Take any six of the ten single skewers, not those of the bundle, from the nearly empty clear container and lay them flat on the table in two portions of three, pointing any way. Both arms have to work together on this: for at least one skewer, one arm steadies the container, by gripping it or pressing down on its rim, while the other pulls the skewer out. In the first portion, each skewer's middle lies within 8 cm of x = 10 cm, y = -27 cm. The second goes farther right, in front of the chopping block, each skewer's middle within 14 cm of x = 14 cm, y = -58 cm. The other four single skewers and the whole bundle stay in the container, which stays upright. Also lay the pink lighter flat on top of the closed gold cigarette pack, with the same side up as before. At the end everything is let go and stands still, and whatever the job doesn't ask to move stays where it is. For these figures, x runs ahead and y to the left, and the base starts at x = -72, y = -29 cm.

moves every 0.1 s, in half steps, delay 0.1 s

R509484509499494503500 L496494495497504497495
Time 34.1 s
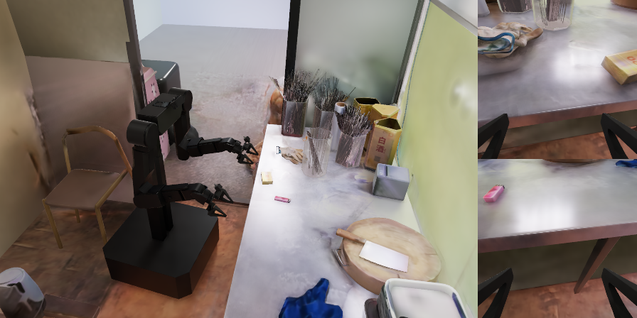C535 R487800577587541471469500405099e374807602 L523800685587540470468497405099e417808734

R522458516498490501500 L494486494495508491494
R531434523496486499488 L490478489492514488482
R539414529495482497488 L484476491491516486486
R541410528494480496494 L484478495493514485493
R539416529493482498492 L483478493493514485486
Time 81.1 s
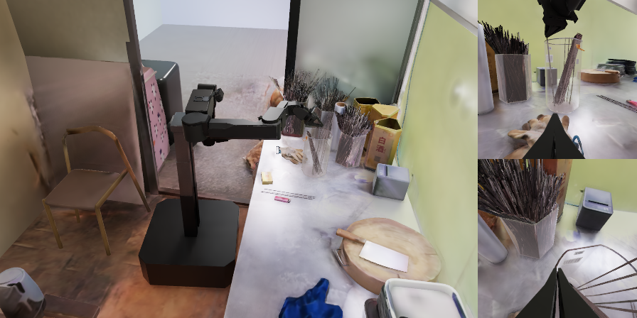C535 R611739674584553487491491401002e535703621 L555773710575478437436500424000e450802769

R500504498
R500504498
hold
R500504498
hold
R498492496
R496484492502500500499
R495456488506500498499
R493434482508500496499
R497406474510502493499
R495390474510502493499
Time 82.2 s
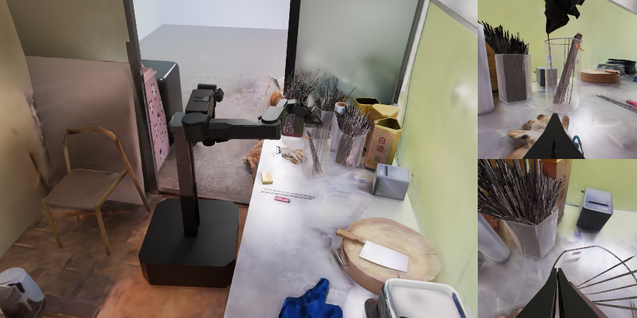C535 R610734673584554490492494401002e534700619 L555773710575478437436500424000e450802769

R495382480510500493499
R495380484508500496499
R497376488
R501372488e474432503
R503372488e473436510
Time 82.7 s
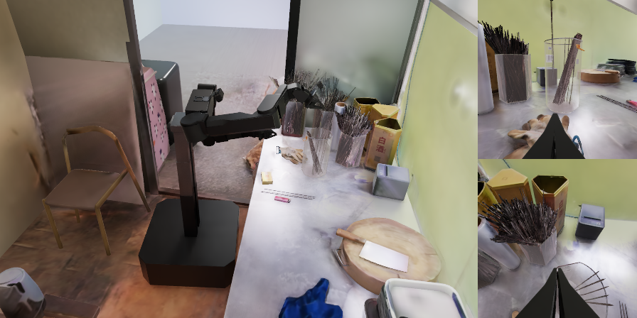C535 R609708670584553493493499400002e528685615 L555773710575478437436500424000e450802769

R506376492
R500374500
R498372506
R498374502
R500376498
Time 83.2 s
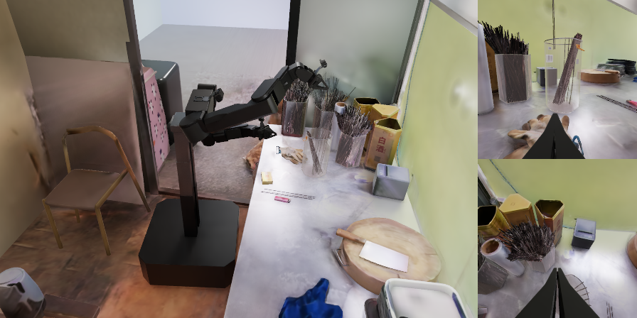C535 R610681669585553493492499400002e522671619 L555773710575478437436500424000e450802769

R500418496
R500462498e495490512
R498494502e502504502
R500504506
R496498506
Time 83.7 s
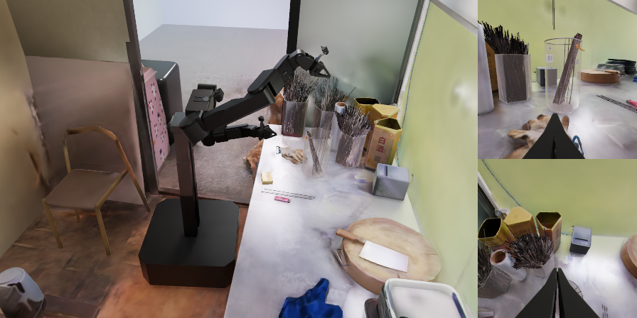C535 R610667668586551492490500400002e518664623 L555773710575478437436500424000e450802769

R496494506
R496496506
R496498506
R498500504
hold
